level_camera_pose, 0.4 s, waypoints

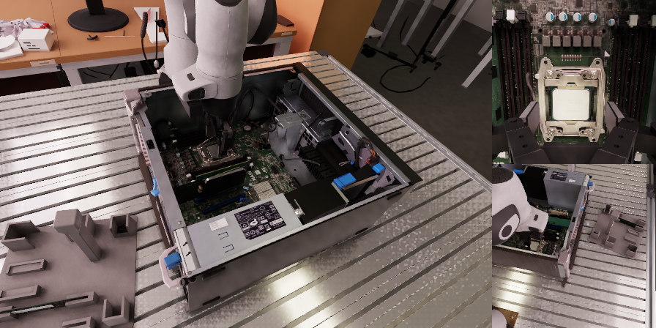R -17 468 474, 0 100 0, -46 0 89, 64. Camera 525, 9 75 66, 99 -12 0
R496617368500600500454500589064

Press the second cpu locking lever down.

R496620368499600500454500589063
